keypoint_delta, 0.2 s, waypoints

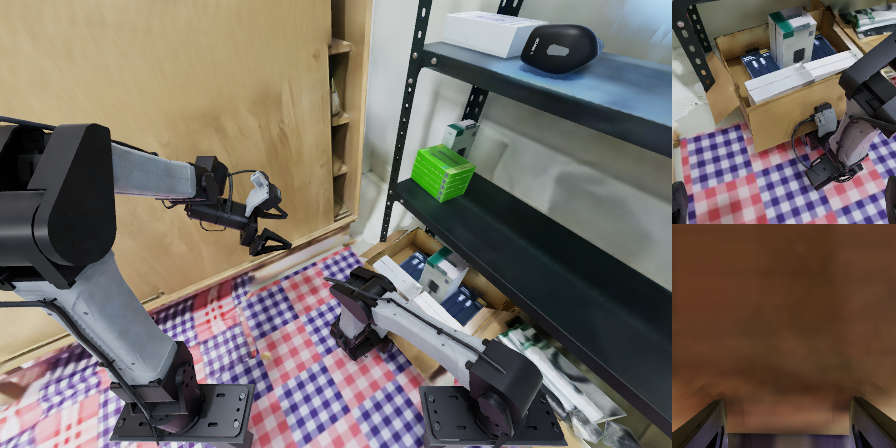R 188 887 408, 78 30 55, 59 -8 -80, 60. L -123 443 432, 82 55 18, 22 -2 -97, 98. Camera 931, -1 70 71, 100 1 0

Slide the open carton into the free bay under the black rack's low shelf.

R519489520510464504509473492 L500500500501500495499500504
